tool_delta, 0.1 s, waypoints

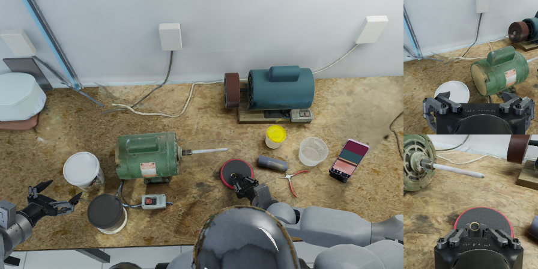R 101 1183 459, -40 57 72, 87 0 49, 21. L -420 930 332, 28 60 75, 93 1 -36, 102. Camera 1210, -2 88 48, 100 2 0

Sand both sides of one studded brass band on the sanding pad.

R517504511511500491497
